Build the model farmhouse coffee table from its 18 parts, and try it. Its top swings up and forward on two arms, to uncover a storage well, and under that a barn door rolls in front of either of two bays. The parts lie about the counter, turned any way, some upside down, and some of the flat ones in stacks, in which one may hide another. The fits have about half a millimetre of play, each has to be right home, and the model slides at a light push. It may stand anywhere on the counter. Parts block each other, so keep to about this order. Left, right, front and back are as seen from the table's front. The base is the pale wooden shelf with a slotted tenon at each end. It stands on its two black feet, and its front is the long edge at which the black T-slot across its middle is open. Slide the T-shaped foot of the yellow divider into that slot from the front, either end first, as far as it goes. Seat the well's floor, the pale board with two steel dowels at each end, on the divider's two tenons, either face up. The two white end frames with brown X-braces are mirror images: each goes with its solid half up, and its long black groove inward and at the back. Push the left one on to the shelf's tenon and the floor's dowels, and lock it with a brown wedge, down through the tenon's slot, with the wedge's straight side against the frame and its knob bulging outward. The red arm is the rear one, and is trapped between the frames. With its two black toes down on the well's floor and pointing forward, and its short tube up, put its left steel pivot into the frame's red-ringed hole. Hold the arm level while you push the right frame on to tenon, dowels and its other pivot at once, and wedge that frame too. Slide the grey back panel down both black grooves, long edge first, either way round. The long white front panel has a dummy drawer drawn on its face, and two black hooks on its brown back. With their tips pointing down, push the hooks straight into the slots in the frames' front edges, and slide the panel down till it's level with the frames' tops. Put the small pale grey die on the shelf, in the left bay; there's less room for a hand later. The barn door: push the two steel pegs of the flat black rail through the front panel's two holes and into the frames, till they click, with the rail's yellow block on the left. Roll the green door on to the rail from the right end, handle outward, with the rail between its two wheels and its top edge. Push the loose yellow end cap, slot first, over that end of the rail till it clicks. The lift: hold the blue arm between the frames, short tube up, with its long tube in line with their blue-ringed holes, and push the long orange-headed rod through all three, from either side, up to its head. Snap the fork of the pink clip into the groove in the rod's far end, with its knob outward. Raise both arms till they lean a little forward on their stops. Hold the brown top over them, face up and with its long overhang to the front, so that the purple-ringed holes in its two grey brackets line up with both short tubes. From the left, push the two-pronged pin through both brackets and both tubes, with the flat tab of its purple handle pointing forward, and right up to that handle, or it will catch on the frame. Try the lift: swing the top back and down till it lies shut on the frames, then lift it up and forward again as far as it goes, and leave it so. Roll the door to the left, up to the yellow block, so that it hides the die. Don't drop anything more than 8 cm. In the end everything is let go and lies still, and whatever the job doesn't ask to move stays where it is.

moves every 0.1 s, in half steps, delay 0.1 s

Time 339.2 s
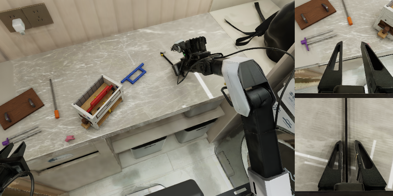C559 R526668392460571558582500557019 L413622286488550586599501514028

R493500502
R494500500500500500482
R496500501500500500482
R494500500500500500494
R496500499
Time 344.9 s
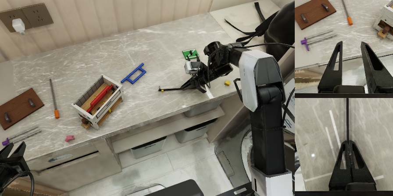C559 R531666358429570493491501600003 L413622286488550586599501514028

R500514500
R500514500
R500508500
hold
hold
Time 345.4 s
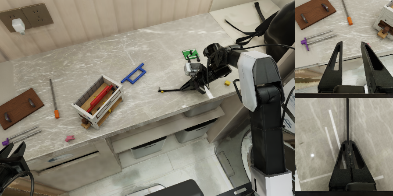C559 R531668358429570493491501600003 L413622286488550586599501514028

hold
R502502501500500500514
R502502501501500498512
R502502501501500498508
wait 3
R510476501 L513520517503514499540
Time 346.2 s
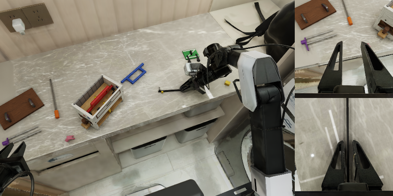C559 R531668358429570493491501600013 L413622286488550586599501514028

R520450502499500502500 L527542534504528499540
R520452504501510503500 L529562539500530500540
R513466506503520503500 L531566540498526499539
R507480498503518503500 L528554537501520498527
R502486494503520503510 L532554536501520498510
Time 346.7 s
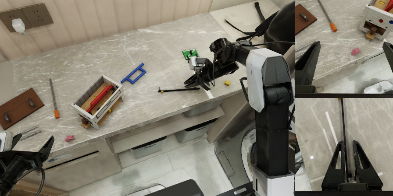C559 R535661359428569500500500600013 L420631296509545589600499491100

R499490496501524503510 L537556540501524498500
R498490493504520501505 L534556537500522500500
R496492492504522501500 L532556538500520500500
R490494491503524503500 L537556542501522498500
R491494489503520503500 L534554538500522500500
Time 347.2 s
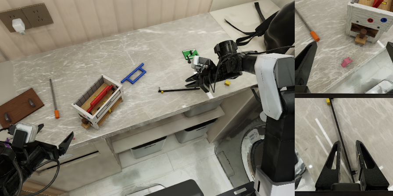C559 R535659360428567519523498597023 L429642306526542587596499471101

R489496490503522503500 L534554538502522501500
R486496491503526503500 L536552544504524499500
R485496487503520503500 L534550538503522499500
R482498486505524504500 L530552537501526498500
R478500489505532504500 L529550539504532499500
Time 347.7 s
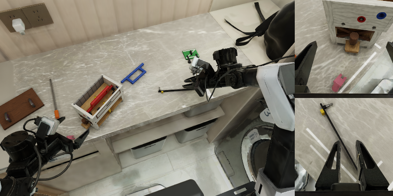C559 R533658359433564537546496589023 L438653315545539580587500451101

R472502482505532504500 L512534527502518501500
R470502482504532506500 L499518510
R469504479504532506500 L495502503
R467504479505532504500 L495496503
R465506480503530503500 L496498501
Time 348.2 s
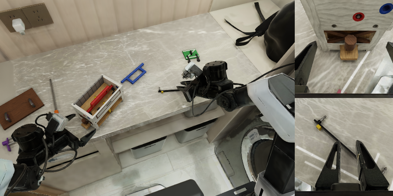C559 R527659357447559560573495569023 L441658318552539576583499444101

R465508480503530505500 L496500501
R464510482504532506500 L497500501
R465512480503532503500
R463512479503530503500
R463506484504530506500
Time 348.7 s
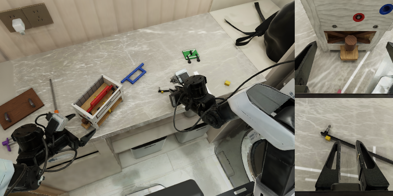C559 R520660354467555577591497541023 L441658318552539576583499444101

R472504489503516503500 L496500501
R476502490501514503500
R484502492501520503500
R478506489501518503500
R484506491500510500500
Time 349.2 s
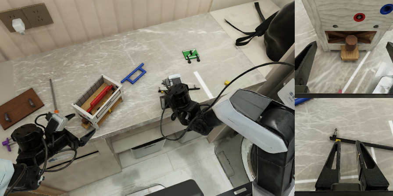C559 R516660352481552584597499523023 L440658318552539576583500444101

R484504492500512500500
R485502493501518503500
R480504491501518503500
R485504493502514501500
R489502494
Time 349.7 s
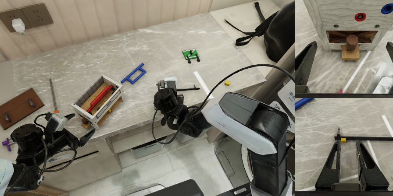C559 R513661351492550586600500509023 L440658318552538576583500444101

R495502496
hold
hold
hold
R497514508
R498526518
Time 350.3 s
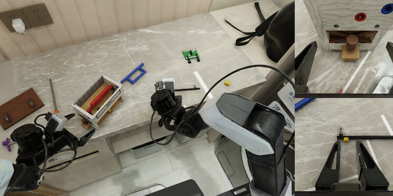C559 R512662351493550586600500509023 L440658318552538576583500444101

R499534523
R501530523
R499522516
R499514515
R501506509
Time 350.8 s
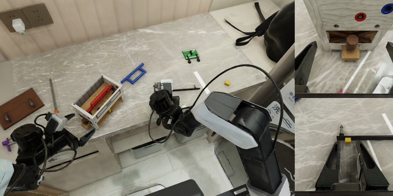C559 R512668355493550586600500508023 L440658318552538576583500444101

R503502505
hold
hold
R501502503500498500477
R501502503500498500477
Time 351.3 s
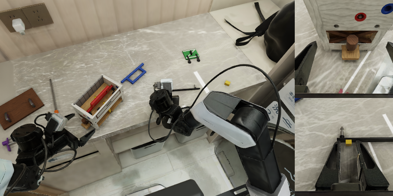C559 R511668355492550586600501509010 L440658318552538576583500444101

R502502501500500500491
R502500501500500500494
R502500501500500500494
R502500501500500500494
R499492497
R497484497
R499468497
R500450500
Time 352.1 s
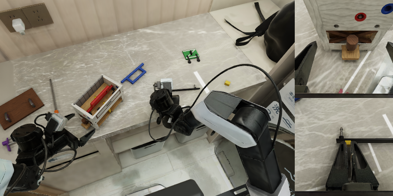C559 R512667355493551586600499509008 L440658318552538576583500444101

R497438501
R497438501
R497462501
R496482501
R497494497
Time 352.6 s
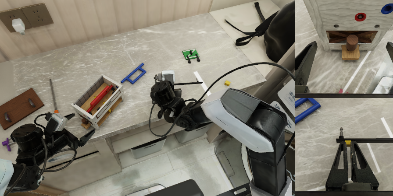C559 R512657356492550586600500509008 L440658318552538576583500444101

R499496497
R499496497
R499498497
hold
R498496499
R498496499
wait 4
R477496475500484500493
R457494452500468500493
R450492439499466502493
R455490439499472502493
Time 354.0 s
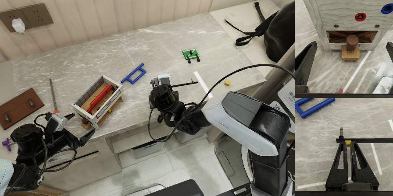C559 R505657348479551583597500525008 L440658318552538576583500444101

R457490444502476501493
R457490444502478501493
R456490441499478502493
R454490441499478502493
R454488443502478501493
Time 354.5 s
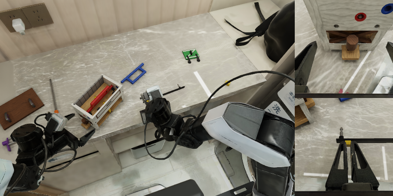C559 R494655334462551577590501543008 L440658318552538576583500444101

R452490442502478501493
R454490443499480502493
R451490444500478500493
R449492443500476500493
R449492445500478500493
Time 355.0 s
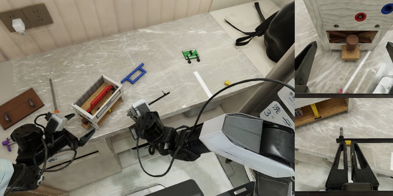C559 R483653320448551569580501560008 L440658318552538576583500444101

R447494449500474500493
R448496453500472500493
R456496462500478500493
R473498479500488500493
R474498489500484500493
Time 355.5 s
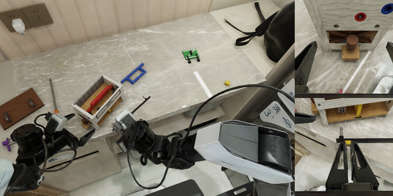C559 R472652310436551558567501574008 L440658318552538576583500444101

R470500494500480500493
R471498499499482502493
R482500503500488500493
R487500508
R488500511
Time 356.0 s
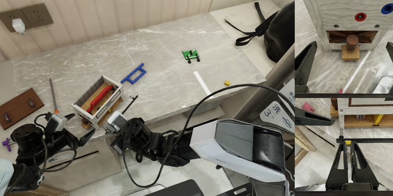C559 R465651308429551548556501583008 L440658318552538576583500444101

R487500513
R487502513500498500493
R487502513
R492502512
R495500509
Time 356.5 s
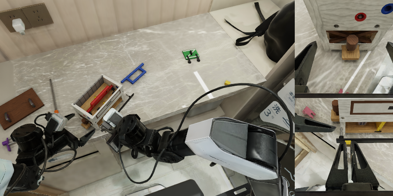C559 R462651310428551547555501583008 L440658318552538576583500444101

R498500506
R501500504
R501502504
R501502504
R501502504
R501500504
R501500504
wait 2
R501500503 L508504509
R502498501 L513506517
R502496501 L515506520
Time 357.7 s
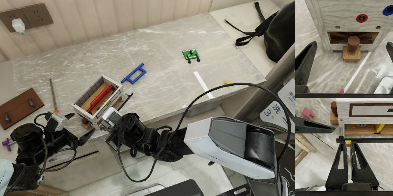C559 R462651311428551547556501583008 L440658320551538577583501445101

L516508514
R502498501502500501493 L513506511
L513506511
L513506513
L515508513
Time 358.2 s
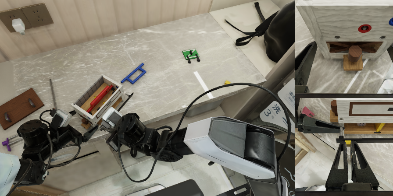C559 R462652310428552547555501583008 L442659323551538577583501444101

L511504510501500498500
L509502503
L506502500
L504502499500500500460
L504502499498500499460
